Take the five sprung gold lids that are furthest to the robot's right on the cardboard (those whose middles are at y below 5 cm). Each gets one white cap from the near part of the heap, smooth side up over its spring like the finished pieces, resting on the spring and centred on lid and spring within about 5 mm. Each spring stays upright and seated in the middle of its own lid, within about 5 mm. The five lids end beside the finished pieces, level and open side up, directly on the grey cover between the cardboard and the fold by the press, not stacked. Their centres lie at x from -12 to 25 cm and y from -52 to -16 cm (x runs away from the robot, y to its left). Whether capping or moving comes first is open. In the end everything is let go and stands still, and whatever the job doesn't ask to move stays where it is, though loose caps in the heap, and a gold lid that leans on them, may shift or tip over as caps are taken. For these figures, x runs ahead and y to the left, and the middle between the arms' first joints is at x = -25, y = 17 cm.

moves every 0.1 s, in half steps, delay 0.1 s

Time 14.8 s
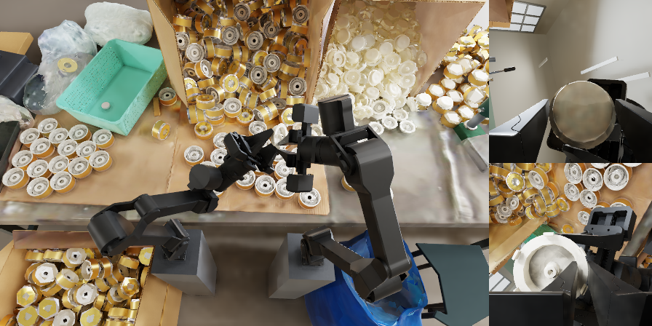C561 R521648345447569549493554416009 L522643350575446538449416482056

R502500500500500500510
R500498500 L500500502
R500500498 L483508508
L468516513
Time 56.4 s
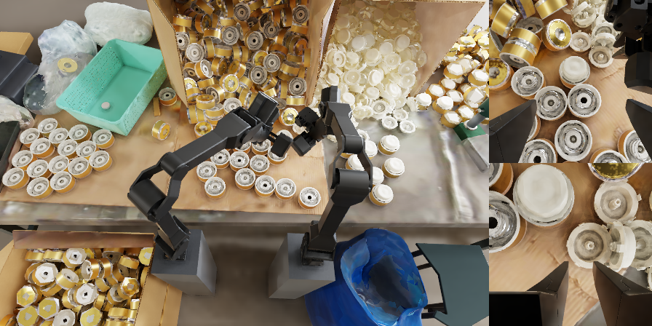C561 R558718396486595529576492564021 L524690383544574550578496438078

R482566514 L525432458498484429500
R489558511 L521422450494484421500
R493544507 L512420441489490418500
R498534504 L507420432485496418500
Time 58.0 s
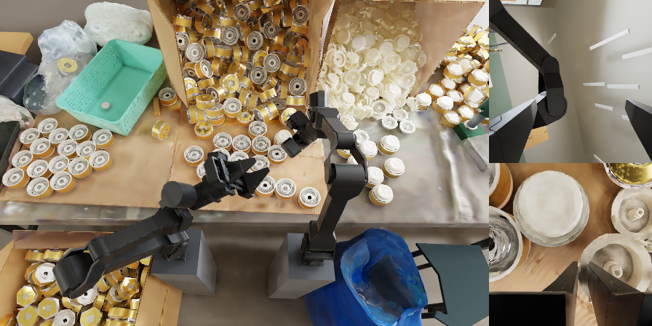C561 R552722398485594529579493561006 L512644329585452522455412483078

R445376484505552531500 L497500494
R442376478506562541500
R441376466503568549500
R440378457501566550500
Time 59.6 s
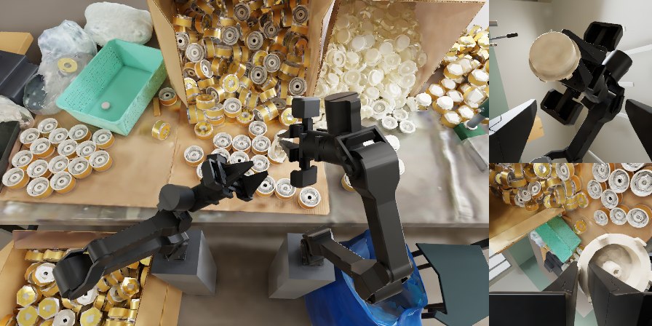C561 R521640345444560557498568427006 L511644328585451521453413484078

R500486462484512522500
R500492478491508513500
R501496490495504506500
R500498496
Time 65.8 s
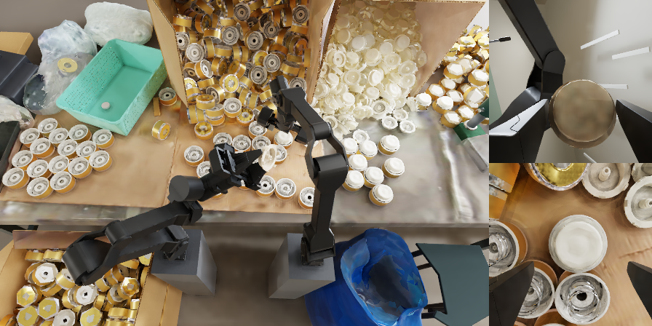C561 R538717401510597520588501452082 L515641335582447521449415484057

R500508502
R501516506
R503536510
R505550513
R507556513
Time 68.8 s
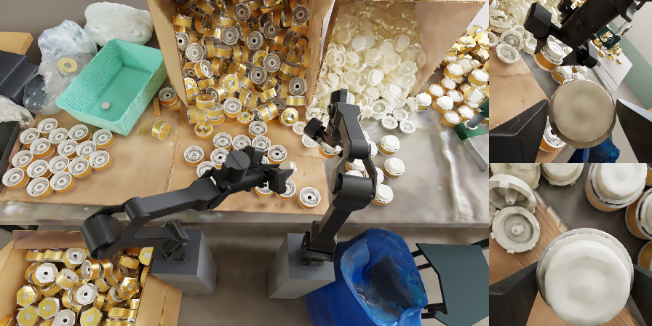C561 R579715384515597517576500435067 L533689350586532540551439439057

R618500434500518498500 L481592492529522571500
R618500434500518498500 L475590489526526573500
R618500434498518500500 L473572487521528563500
R617500436498518500500 L473556487517526550500
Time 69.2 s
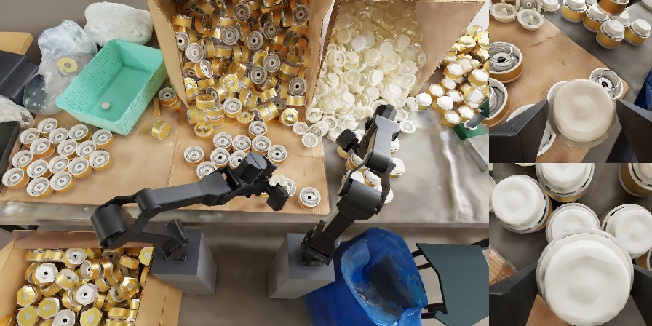C561 R603715371517597515567500425067 L528707348568564535559481421057

R618500434500518500500 L481536490511518533500
R618500434500518498500 L489522493506512523500
R611500438500516500500 L494510497503506510500
R605498443500514500500 L496504500
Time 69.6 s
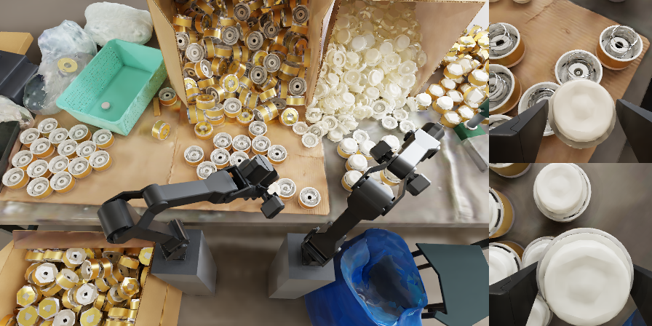C561 R627715358519597513556501417067 L525714346557576532551498414057

R581510454500512500500 L498502500
R560522466498508500500
R532548483
R517564494
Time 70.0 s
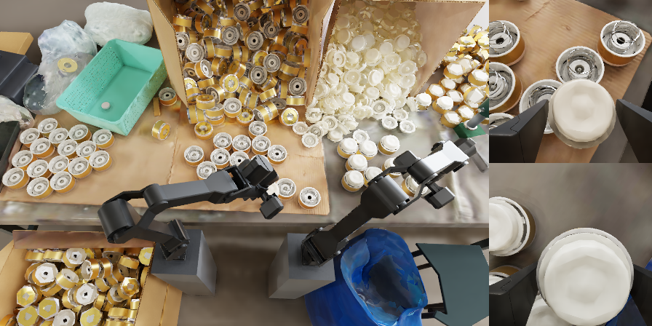C561 R642718350519597512550501413067 L524714346556576532550499414057

R504560500
R502544500
R500524500
R500510500
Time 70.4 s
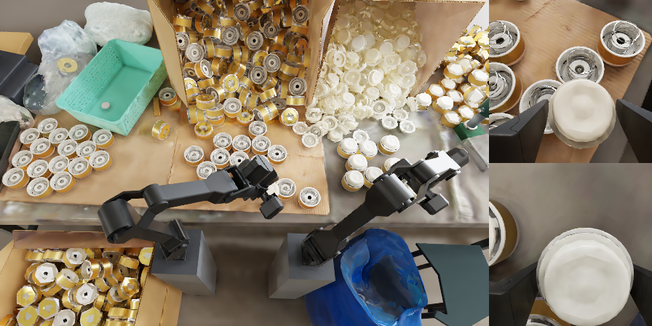C561 R643729350519597512550500413067 L524714346556576532550499414057

hold
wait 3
R500508500 L510500505
R498514500 L519502508
R500518500 L538508518
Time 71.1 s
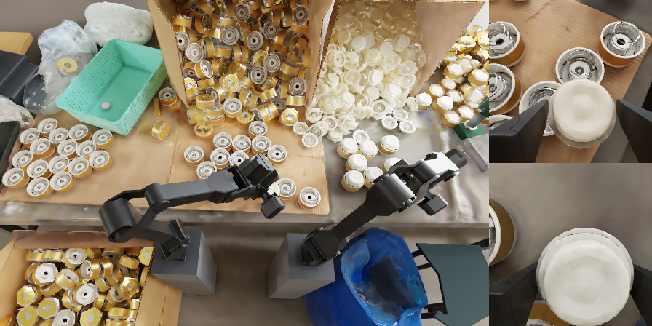C561 R643730350519597512550500413067 L525714347556576532550499414057

R500518502 L552514526502498500500
R500512500 L557514530
R500506500 L555514528504498500500
R500500500500502500514 L536514520
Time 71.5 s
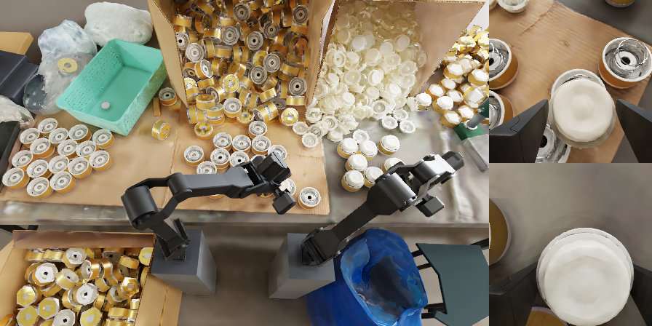C561 R643733350519597512550500413067 L535717351556576533550500414057

R500500500500502500513 L521512512
R500500500500502500507 L508518505
L504524500
R500486500 L500526500
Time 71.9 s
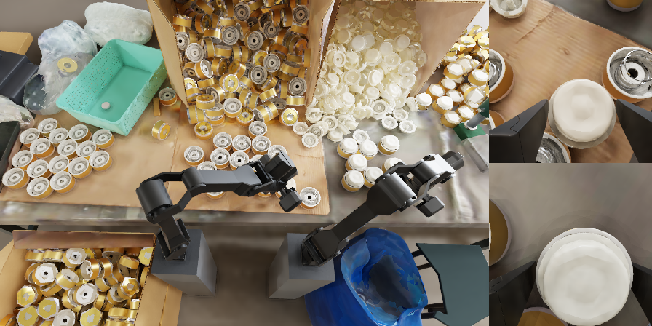C561 R643733350519597512550501413077 L539720354556576534551502414057

R498474498 L500526500
R498442500 L500516500
R498420502 L500508500
R488428521502494496500 L500502500500498500514
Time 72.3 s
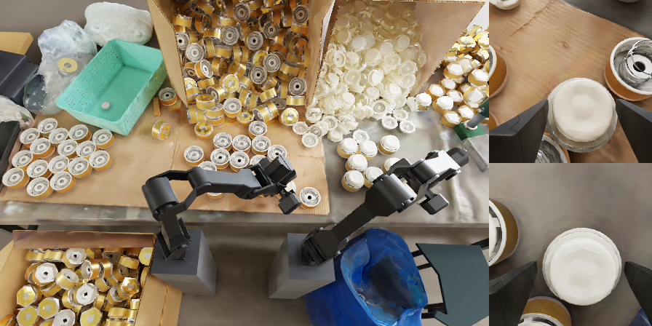C561 R643725350519597512550501413077 L539724354556576534551502414057

R474452539503488494500 L498502500500498500512
R448478571503478490500 L498502500498500500507
R430492591503472488500
R408498603508466485500 L498492500
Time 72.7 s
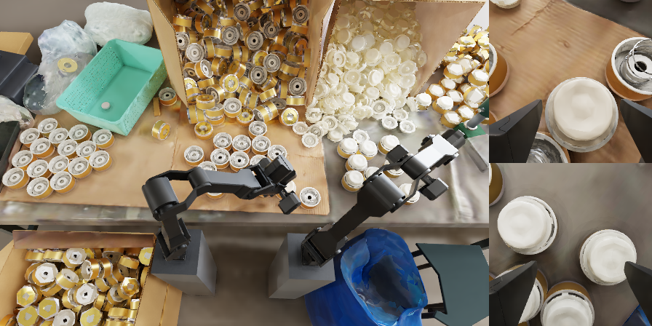C561 R635717360522596516559500419077 L539724354555576534552501414068

R398496604510466485500 L498484496
R387496594512464485460 L496468498
R380494586511464487460 L492458497
R373496573513464487460 L494464497
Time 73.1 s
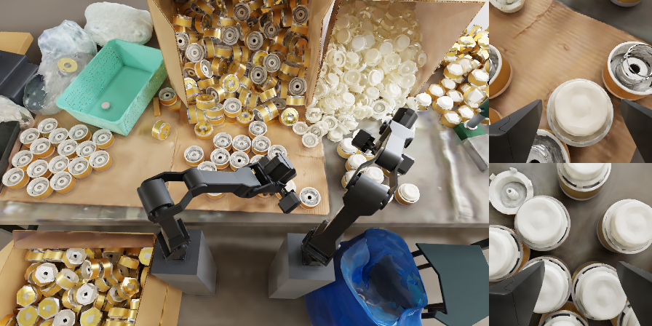C561 R614716380526592528577497437053 L538720353556576534551501414068

R368496564513464489480 L496476498
R363496554515464492500 L498488500
R363496544517466492500 L500492500
R376496529515470494500
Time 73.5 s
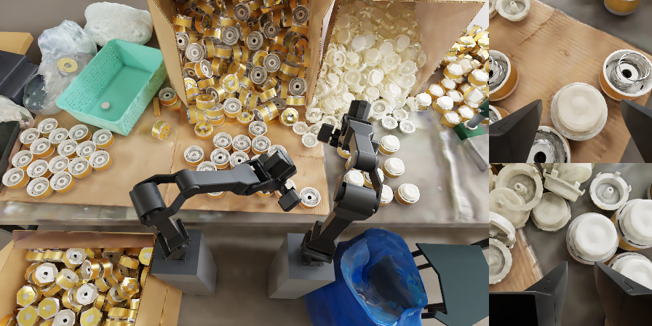C561 R587716392524587544591496458022 L538716353556576534551501414068

R393496519513474495500
R427496508508482499500
R451496505508488499500
R478498500504494500500
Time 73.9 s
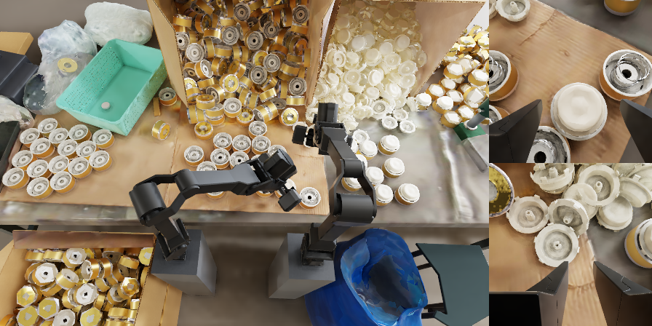C561 R568715395518582554596496474021 L538716353556576534551501414068

R488500501
hold
hold
hold
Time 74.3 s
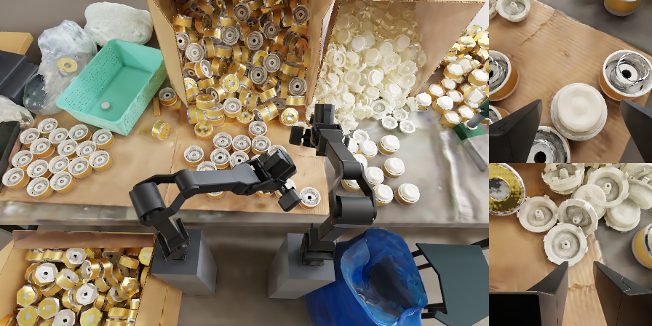C561 R566715395517582555597497476021 L538716353556576534551501414068

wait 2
R495510506496498502500 L504492500499496494509
R491518513492496501500 L506484503498492486509
R481534528481494504500 L514460501492486465505
R472546539473490507500 L520440500487480450500
R469552543473490509500 L520414498481478436500
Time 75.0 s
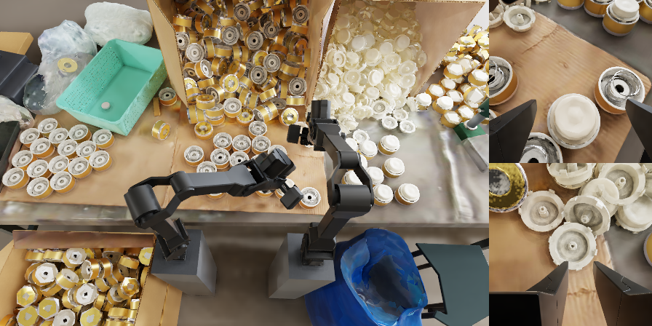C561 R564720399514587548598497479021 L540710353564567536557489419078

R471554541475490507500 L515402494478480427500
R483532524485494504500 L507438495485488454500
R493508507494498501500 L502480496494496485500
hold
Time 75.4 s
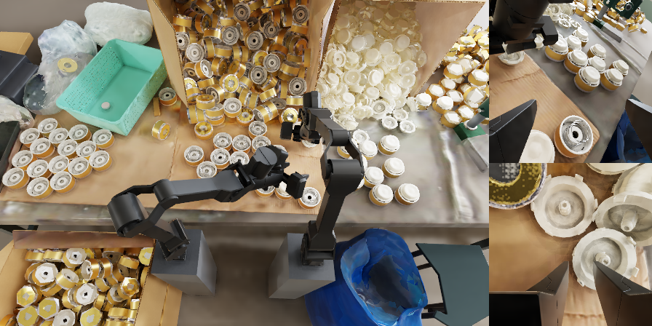C561 R559728405507593536599498484021 L544695353581544539557458429078

hold
hold
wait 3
R500502502 L494486497499498492500
L489474493496498483500
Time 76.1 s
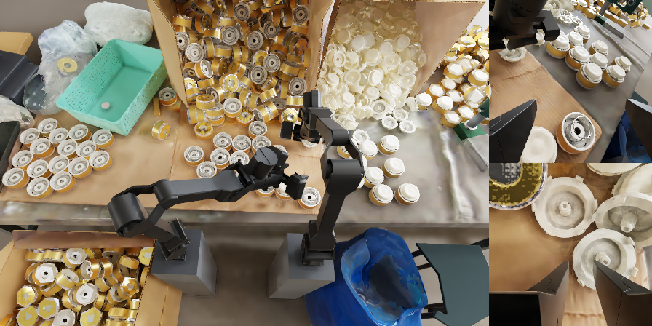C561 R559728405507593536599498484021 L543696352581544539557459429078

R500502502500498500500 L474444481488496464500
R498504504 L459420471481496450500
R497512506498498500500 L448404460475500435500
R499518508 L442398456471502429500
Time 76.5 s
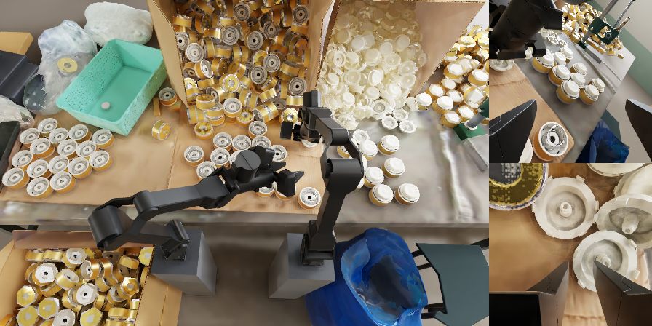C561 R559729405507593535599498485021 L538683349589524539545438435078

R499522506 L443402452471510429500
R502522504 L445404450473516429500
R500516502 L449408450477522431500
R500508500 L451412448477528433500
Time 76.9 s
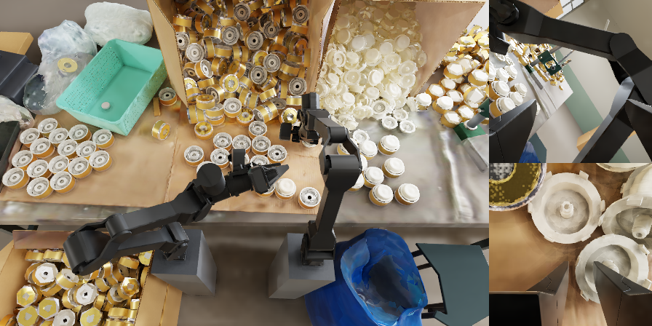C561 R559732406507593535599498485021 L527662339593484532503414449078

R500504498498500502484 L451416448480532440500
R500502500498500502484 L449420448482536442500
L457438455487532454500
L464456464492528465500
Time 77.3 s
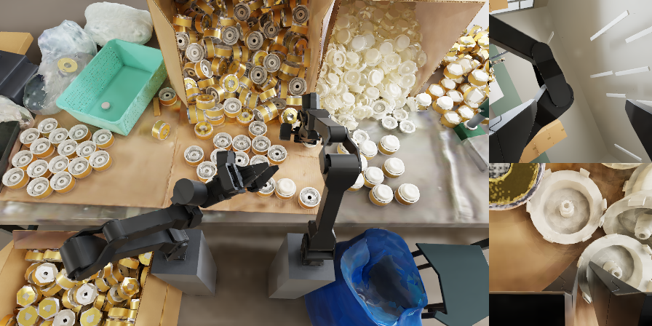C561 R559733406507594534599499485006 L518644329584449518456417465078

R500490496 L478474478496518479500
R499480494 L485486486497512488500
R495446487502502500506 L495496491498506496500
R490422483504502502500
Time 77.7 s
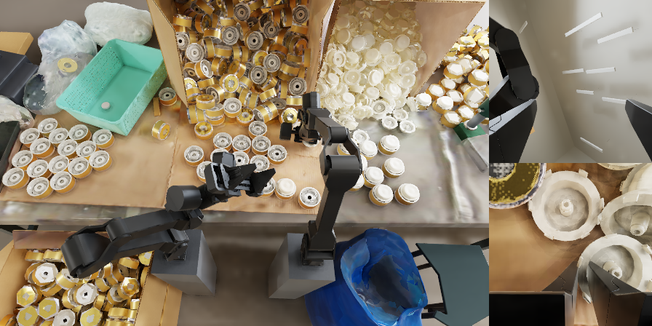C561 R559730405507594534599499485006 L513639325578438510442423474078

R474396483509510511500
R462384484512518519500
R444374480517526530500
R436370477520532538500
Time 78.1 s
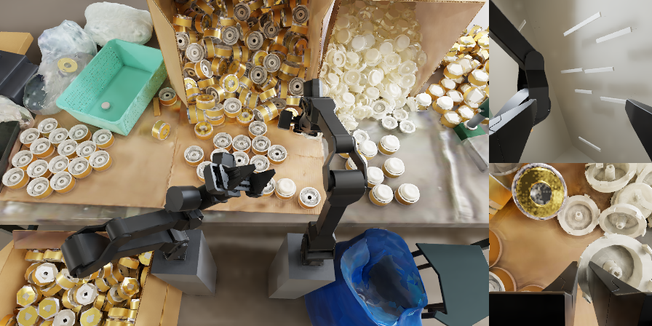C561 R553709403502592540597508476006 L513639325577437510441423474078

R433372465519534544500
R434370457517532546500
R436374443515530548500
R439376435513528550500
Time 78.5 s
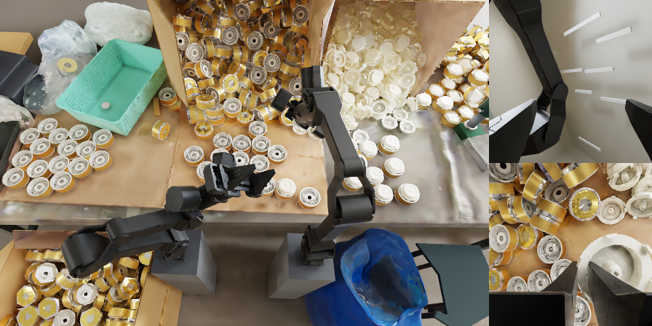C561 R540683396487584553582539458006 L513639325577438510441423474078

R444386422508526553500
R449388414504524553500
R458394403502522555500
R461398395500518554500
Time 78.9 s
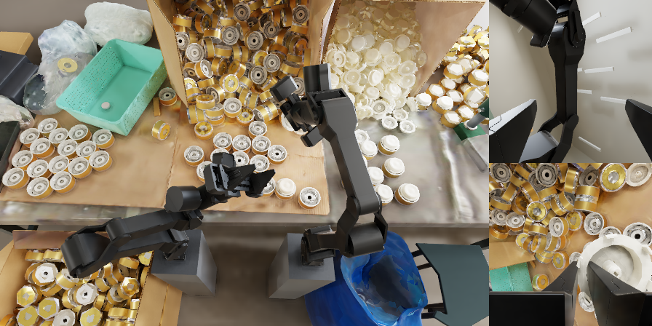C561 R529660381470573561554566447006 L513639325577438510441423474078

R468406386496516556500
R473414380492514555500
R483424375488512557500
R488432372486510555500
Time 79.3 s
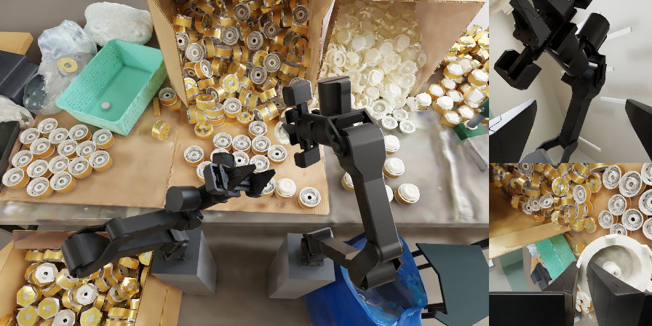C561 R523641358452561563519578440006 L513639325577438510441423474078

R494452391483508546500
R497468415482506538500
R500480442487502525500
R501486458492500517500
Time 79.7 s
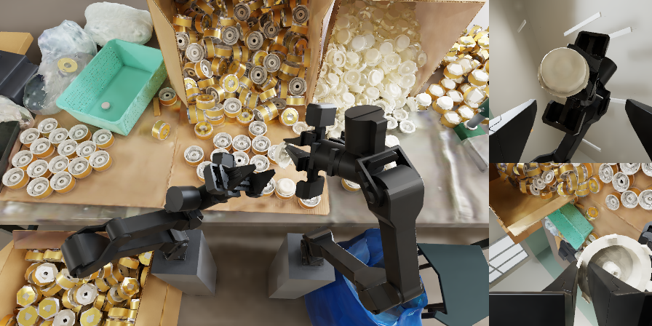C561 R522631337439550561492573433006 L513639325577438510441423474078

R500494478495500510500
R499496488
R500498496
hold
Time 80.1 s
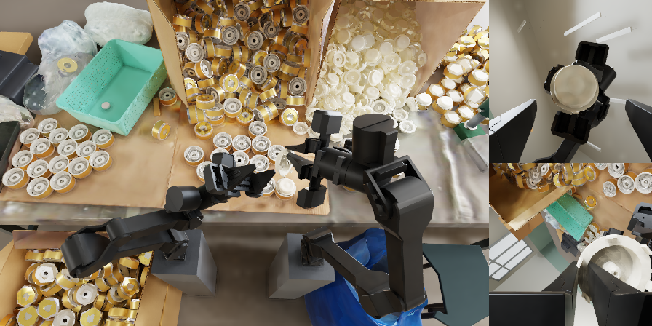C561 R522630333436548560488571430006 L513639325577438510441423474078

hold
hold
hold
L506494503
L512490503498500500500
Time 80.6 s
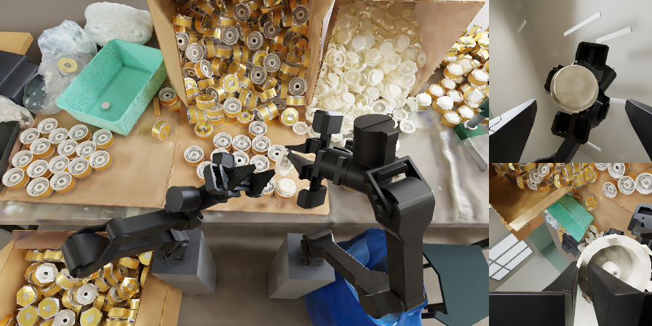C561 R522629333436548560488571430006 L514639325577438510441423474078

L525480507496498502500
L535474508496496502500
L537472510496496502500
L535474510496496502500
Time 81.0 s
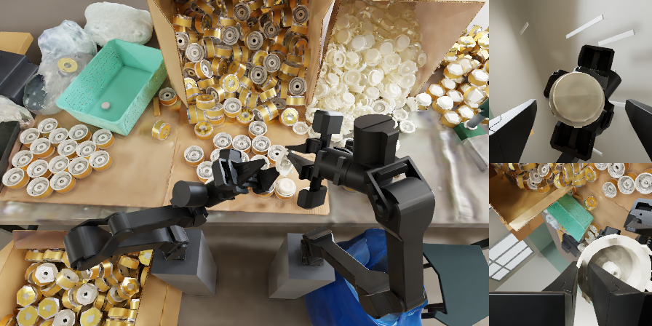C561 R522629333436548560488571430006 L519635326578438512442422475078

L525482507
L514490503
L504498502500500502476
L502498500500500502476
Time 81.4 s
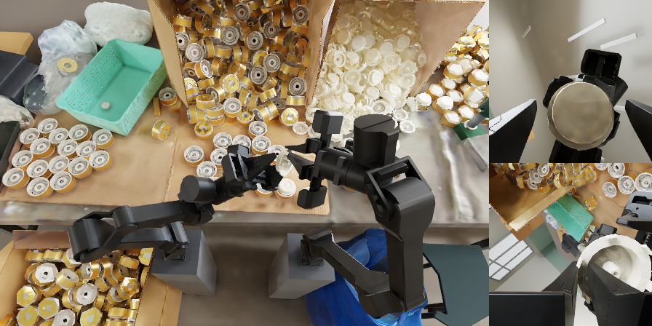C561 R522629333436548560488571430006 L523632327578439515444421475071

L500498500500500500489
L500498500
hold
hold
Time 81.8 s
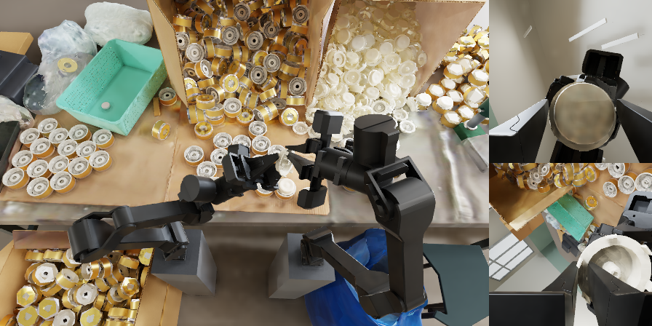C561 R522629333436548560488571431006 L523632327579440515444421475057

L500500500500500500506
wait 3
R500498502500500500516
R500498502500502500516
R500498502500502500510
